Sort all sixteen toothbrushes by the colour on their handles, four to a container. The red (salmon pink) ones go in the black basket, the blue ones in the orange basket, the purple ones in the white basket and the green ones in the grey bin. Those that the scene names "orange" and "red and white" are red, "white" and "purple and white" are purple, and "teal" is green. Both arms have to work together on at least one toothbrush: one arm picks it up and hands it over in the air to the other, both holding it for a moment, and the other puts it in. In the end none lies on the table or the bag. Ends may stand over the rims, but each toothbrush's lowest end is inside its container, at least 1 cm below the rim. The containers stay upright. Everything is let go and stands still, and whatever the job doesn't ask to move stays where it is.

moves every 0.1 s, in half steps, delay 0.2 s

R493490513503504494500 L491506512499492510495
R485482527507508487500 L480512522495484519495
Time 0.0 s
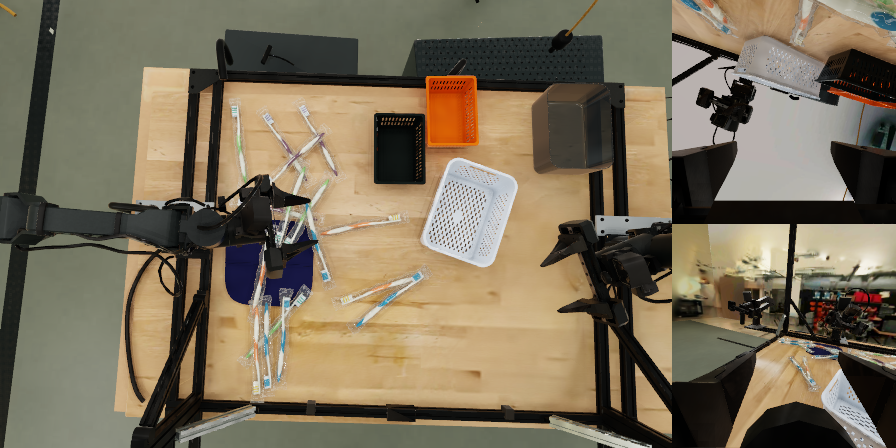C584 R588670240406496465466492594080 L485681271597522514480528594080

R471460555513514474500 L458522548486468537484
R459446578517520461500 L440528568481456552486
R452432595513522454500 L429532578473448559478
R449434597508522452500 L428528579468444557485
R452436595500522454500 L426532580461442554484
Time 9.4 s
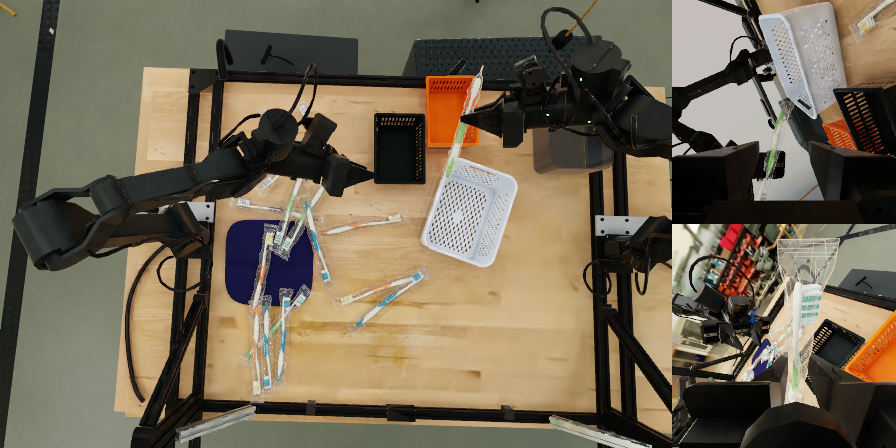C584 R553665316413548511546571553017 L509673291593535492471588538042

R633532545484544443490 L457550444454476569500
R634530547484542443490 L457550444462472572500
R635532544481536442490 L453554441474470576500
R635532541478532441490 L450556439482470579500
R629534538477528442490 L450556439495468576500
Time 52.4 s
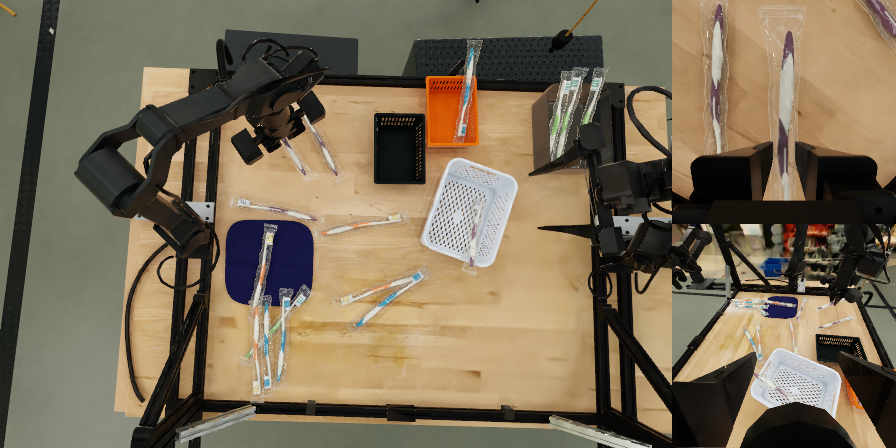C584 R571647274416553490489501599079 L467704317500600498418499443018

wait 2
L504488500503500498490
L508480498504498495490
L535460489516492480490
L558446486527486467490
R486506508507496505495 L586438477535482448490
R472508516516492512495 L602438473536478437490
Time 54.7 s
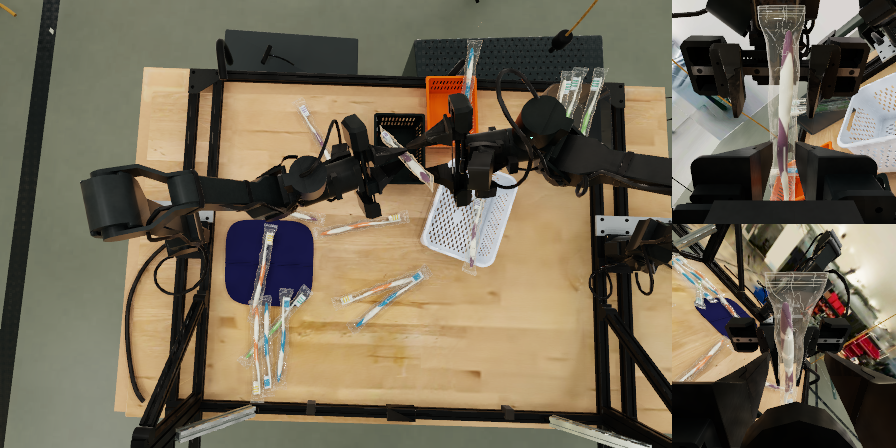C584 R525660293402519490479429567047 L527667299594505534521569431018

R500500500498500501479
R499498503501500502483 L501504497
R499496503501500502483
R500496500500500500483
hold
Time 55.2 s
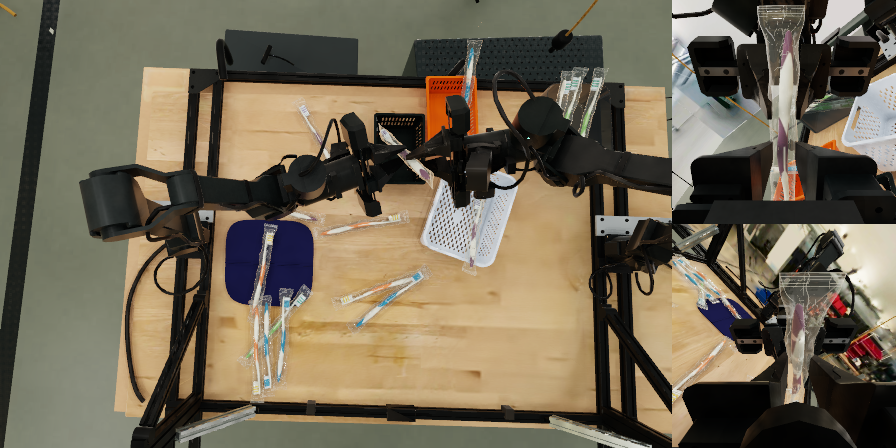C584 R525661293403520489478430568017 L526666300593505536523569432018

hold
hold
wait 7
L502500499500500500526
L501500502500500500526
L500500500500500500521
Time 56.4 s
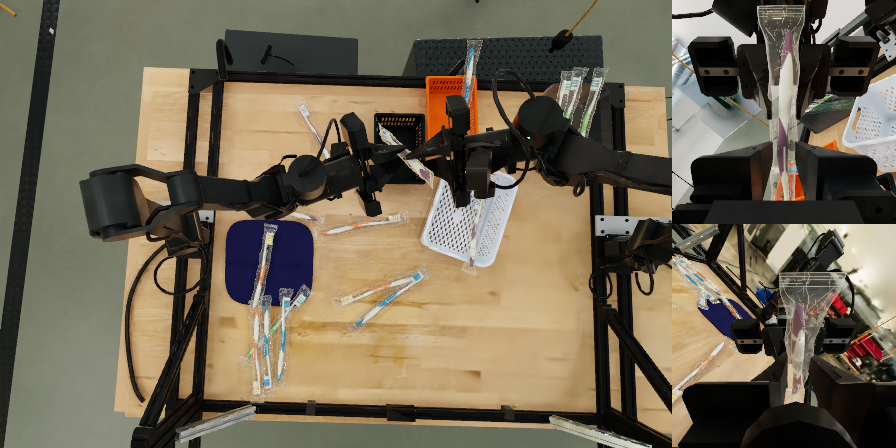C584 R525661293403520489478430568018 L526666300593504536523569432019

R501504497 L499496503
R501504497 L500498504
R501504497 L500498504
R501504497 L498496501
R506502499 L486498496
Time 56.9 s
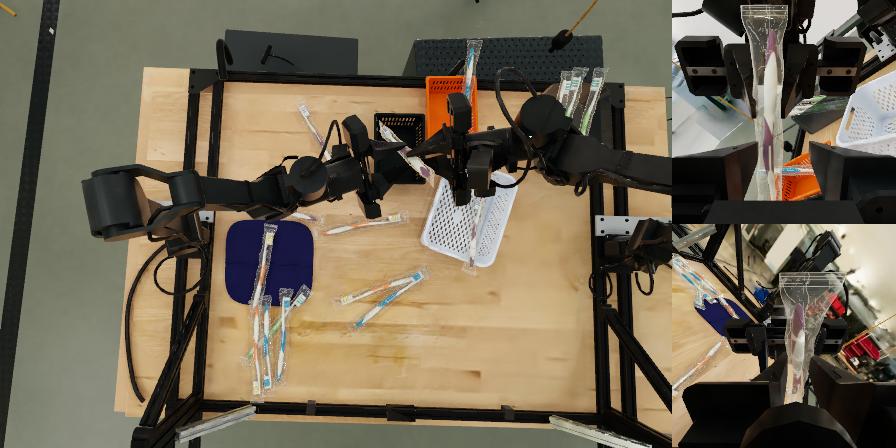C584 R525660294402519490479429568018 L527667299594505534521570431042

R513500502 L475496491
R529504491498500485490 L453508490502500512500
R539510476498498471490 L436514492505498522500
R544524452499494445490 L435536511510496547500
R543534437501490428490 L443550529516494565500
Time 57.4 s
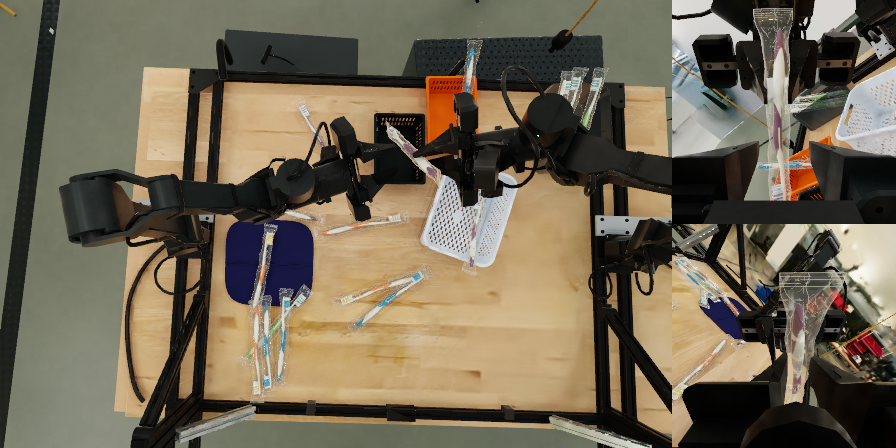C584 R529660293404525490475432569018 L520667298593508535519571432042

R544536427507484418490 L446558544514498579500
R544538427509480417490 L448562547512502583500
R543534430513476417490 L449560552506508584500
R544536432514470419490 L448568550499514585500
R541540443515470428490 L442568553490518584500
